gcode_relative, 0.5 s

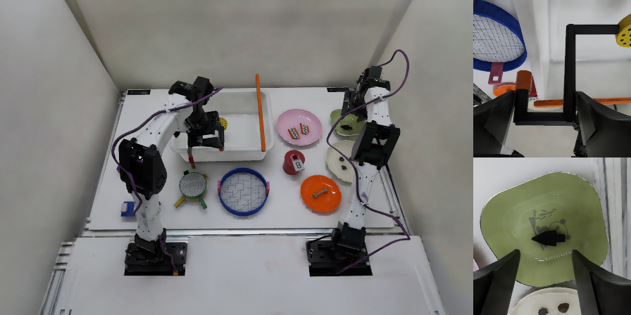R 541 -459 67, 40 -10 -91, -24 -97 0, 60. L 358 96 182, 6 -19 -98, 100 4 5, 70. Camera -201 36 959, 52 0 -85, -1 -100 0

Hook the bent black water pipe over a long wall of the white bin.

T1 G91 G1 X0.0 Y0.0 Z0.0 A0.0 B0.0 C0.0 S59.9
T2 G91 G1 X-0.3 Y-0.2 Z-0.7 A-0.1 B0.2 C0.2 S28.7
